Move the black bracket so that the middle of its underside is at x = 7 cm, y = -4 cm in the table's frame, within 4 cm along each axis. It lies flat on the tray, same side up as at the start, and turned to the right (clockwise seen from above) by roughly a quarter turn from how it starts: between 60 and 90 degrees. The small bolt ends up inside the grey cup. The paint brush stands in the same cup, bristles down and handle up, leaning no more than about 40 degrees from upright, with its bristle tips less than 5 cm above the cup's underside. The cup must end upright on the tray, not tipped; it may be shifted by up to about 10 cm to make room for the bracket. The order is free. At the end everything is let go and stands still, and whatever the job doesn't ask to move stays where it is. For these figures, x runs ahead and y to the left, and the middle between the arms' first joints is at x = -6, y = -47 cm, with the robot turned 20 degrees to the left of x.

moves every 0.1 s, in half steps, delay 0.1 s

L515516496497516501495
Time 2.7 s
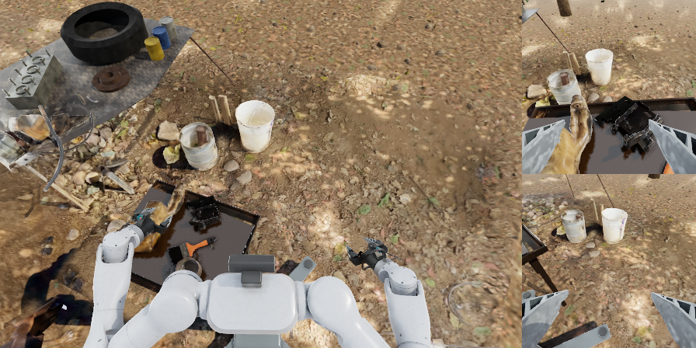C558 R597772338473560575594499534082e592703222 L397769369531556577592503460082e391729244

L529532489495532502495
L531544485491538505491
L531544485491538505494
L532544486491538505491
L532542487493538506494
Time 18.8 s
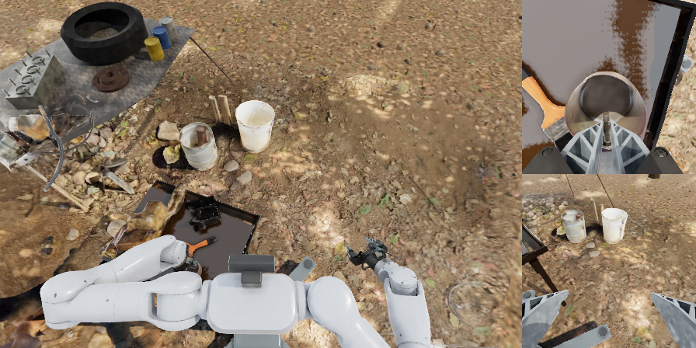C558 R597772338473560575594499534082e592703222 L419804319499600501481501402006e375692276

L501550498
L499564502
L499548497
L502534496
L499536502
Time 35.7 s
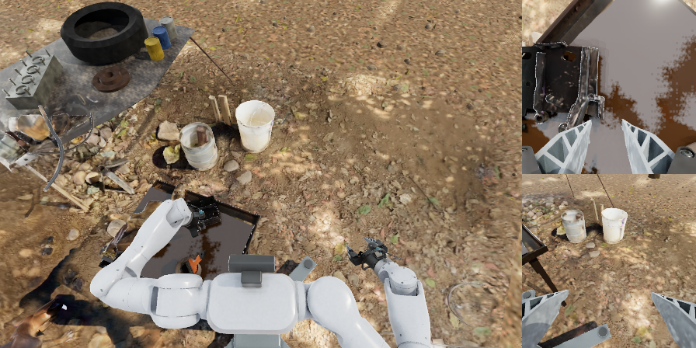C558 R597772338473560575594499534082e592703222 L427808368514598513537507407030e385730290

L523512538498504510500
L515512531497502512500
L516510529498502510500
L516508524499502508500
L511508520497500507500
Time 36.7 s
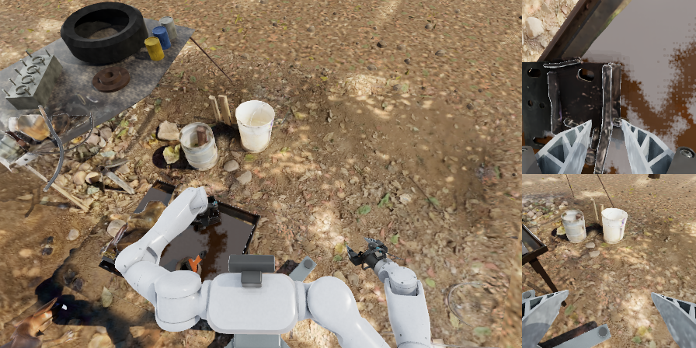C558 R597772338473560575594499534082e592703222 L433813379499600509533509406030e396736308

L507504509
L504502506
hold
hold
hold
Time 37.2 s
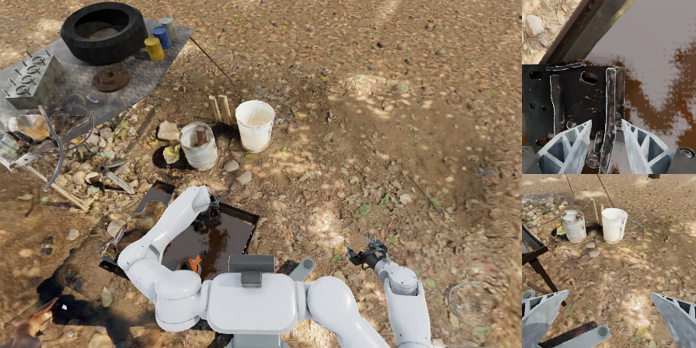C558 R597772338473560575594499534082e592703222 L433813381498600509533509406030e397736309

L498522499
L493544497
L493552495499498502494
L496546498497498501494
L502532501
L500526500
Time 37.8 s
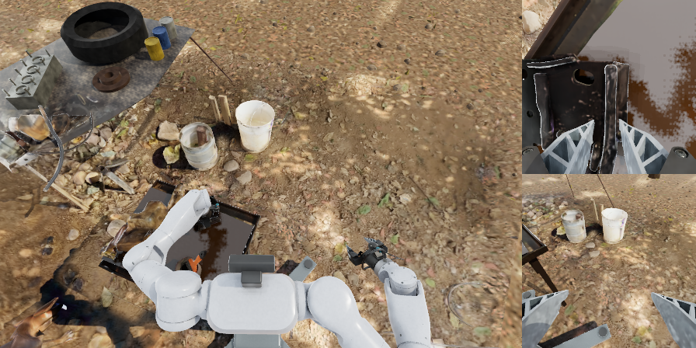C558 R597772338473560575594499534082e592703222 L432822381497600508533509406024e400739309

L503514499500500500477
L501506498500500500477
L500502500502500501487
L500502500500500500487
L500502500500500500487
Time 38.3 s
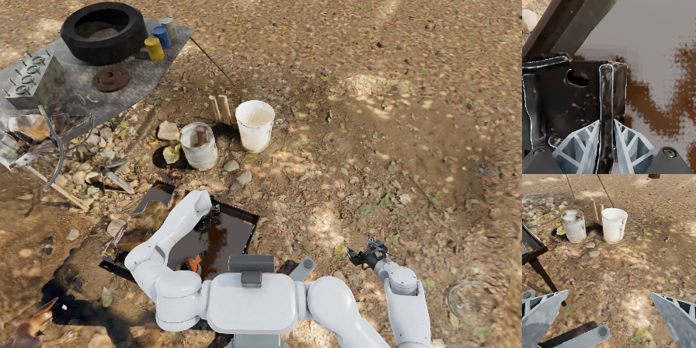C558 R597772338473560575594499534082e592703222 L432825381497600508533509406014e401740309

L506492496
L513482490
L511480490501514498490
L502480494503530499490
L486484492504536500490
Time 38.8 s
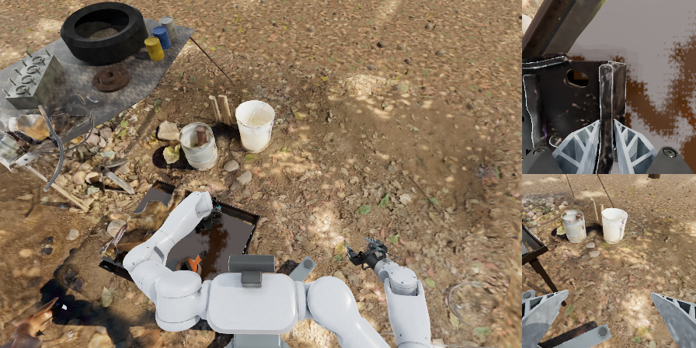C558 R597772338473560575594499534082e592703222 L434823378498600507526507404014e399739308

L479486489504538500490
L469488482504538502490
L463488475502538501490
L457488473502538501490
L454490469502538501490
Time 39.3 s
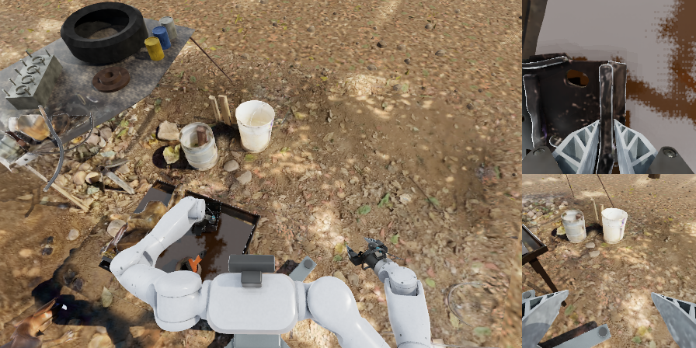C558 R597772338473560575594499534082e592703222 L429822372500600507495507400014e393735304

L452490466503538499490
L449490463503538499490
L443490460504538502490
L444490458504540502490
L440490457502538501490
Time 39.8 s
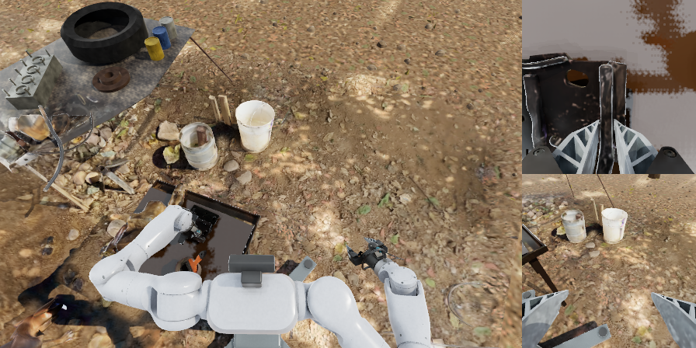C558 R597772338473560575594499534082e592703222 L418821362504600507461508408014e383725294

L440490457502536501490
L460492476502522501490
L461494474500522500490
L460494472503530499490
L458494471501522503490
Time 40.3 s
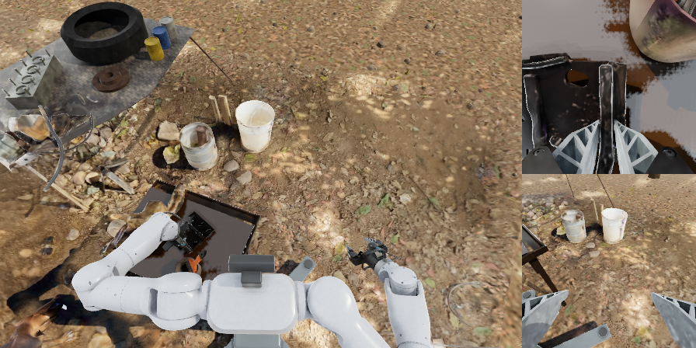C558 R597772338473560575594499534082e592703222 L405820352507600506434509425014e378714287

L465496476499518502490
L476496481503520499490
L470496478503518499490
L471496481500514500490
L486496492500508500490
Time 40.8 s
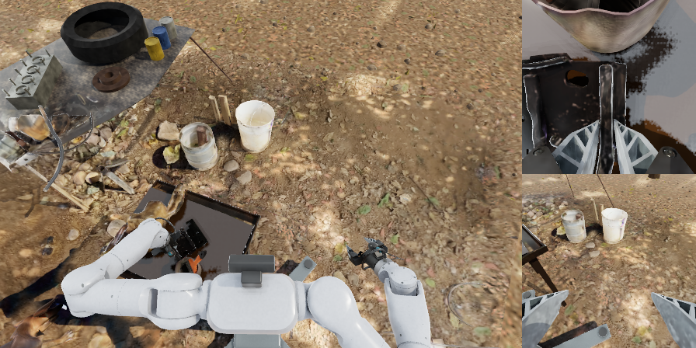C558 R597772338473560575594499534082e592703222 L397821344507600505422508438014e376707283

L488496497502506501490
L491494496503508499490
L488494493503508499490
L489496495501506498490
L493496497500506500490
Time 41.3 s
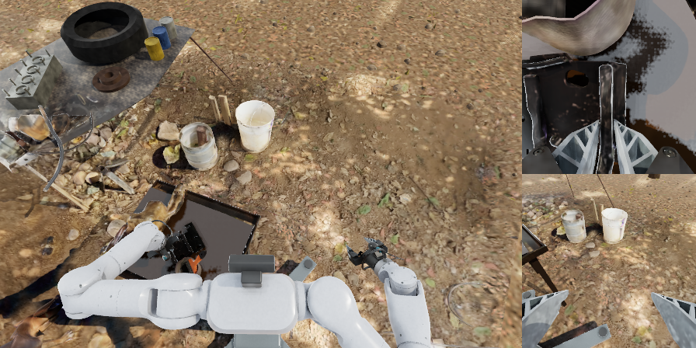C558 R597772338473560575594499534082e592703222 L394821342507600505418508444014e375705281

L492496499
L492494499503506499490
L494494499
L497496503
L500496504
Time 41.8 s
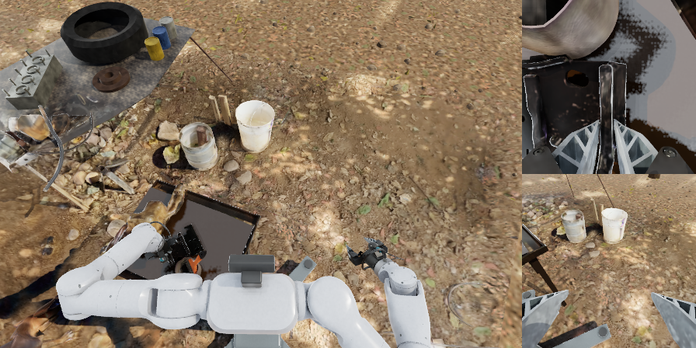C558 R597772338473560575594499534082e592703222 L392821340507600504415508447014e375703281

L501496507
L501494507
L501494507
L501494507
L500496504
L500498504
hold
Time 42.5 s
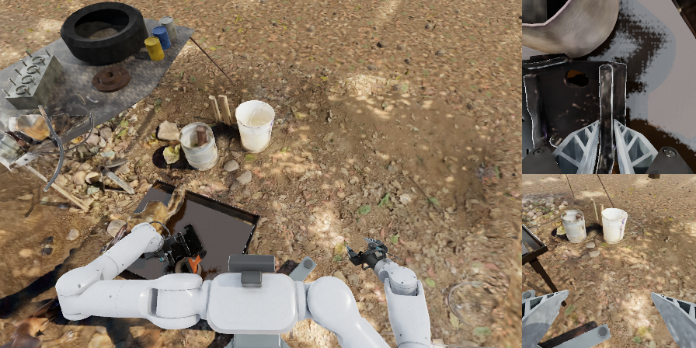C558 R597772338473560575594499534082e592703222 L392821340507600505415509447014e375703281

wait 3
L495506502
L490512502
L492516503
L496518498
L502518496
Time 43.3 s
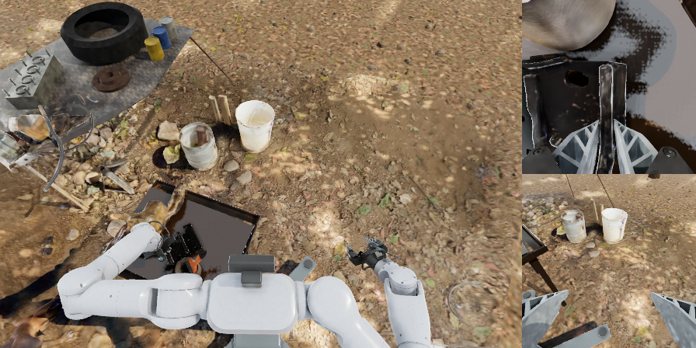C558 R597772338473560575594499534082e592703222 L390822341507600505416509447014e375705281

L502518496
L500512496498500499515
L501506494498500499515
L501506494499500502513
L500506491
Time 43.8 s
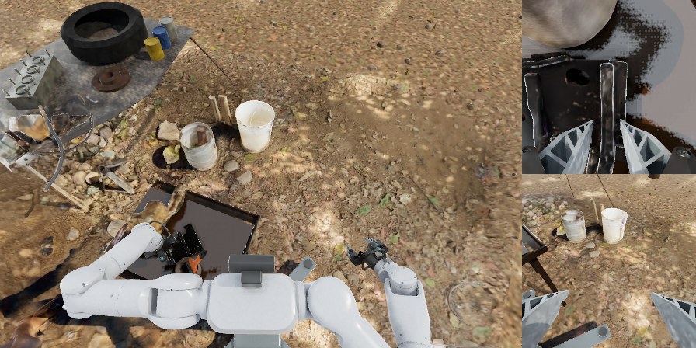C558 R597772338473560575594499534082e592703222 L390824342508600506416510447027e376706282

L500506489
L500508489
L500506491
L501464494
L500422496
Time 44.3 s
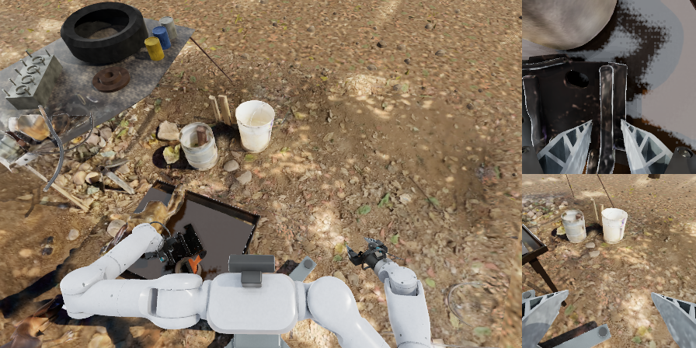C558 R597772338473560575594499534082e592703222 L391824341507600505416509447028e376705281

L496398505
L496396505
L496436505
L496476505
hold
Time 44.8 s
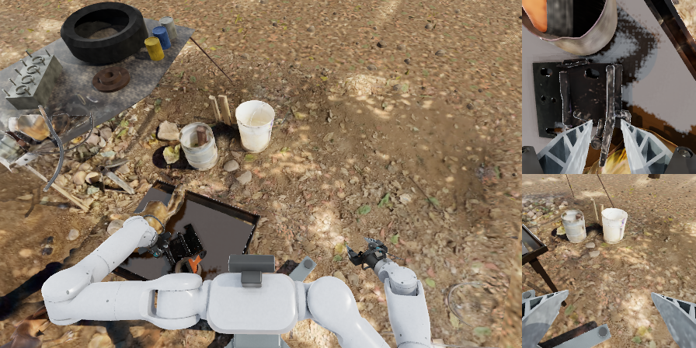C558 R597772338473560575594499534082e592703222 L390805341507600505416509447028e375692277

hold
hold
hold
hold
hold
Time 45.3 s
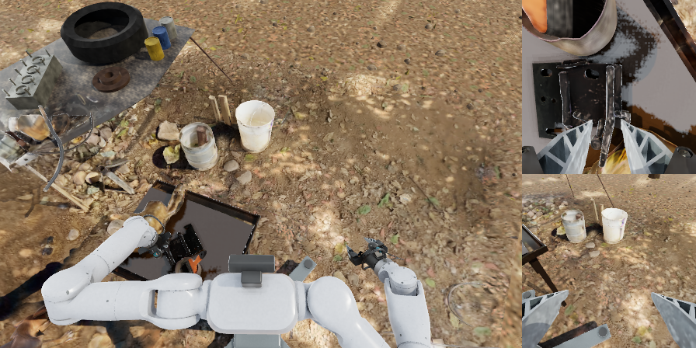C558 R597772338473560575594499534082e592703222 L390805341507600505416508447028e375692277

hold
hold
hold
hold
hold
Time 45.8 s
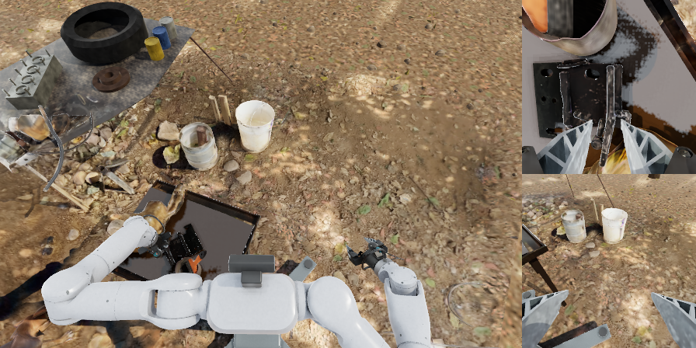C558 R597772338473560575594499534082e592703222 L390805341507600505416509447028e375692277

hold
hold
hold
hold
hold
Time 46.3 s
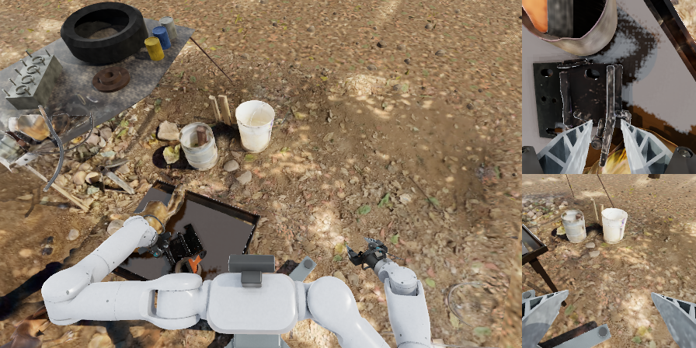C558 R597772338473560575594499534082e592703222 L390805341507600505416509447028e375692277

done
